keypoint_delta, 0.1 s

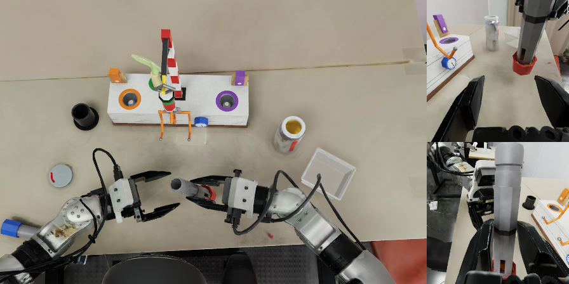R -33 771 145, -97 15 18, 17 -8 98, 25. L -84 835 158, 94 17 30, 31 -1 -95, 59. Camera 924, 0 96 29, 100 0 0

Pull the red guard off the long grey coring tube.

R495501499503482538497486488 L508506494500489501506489493
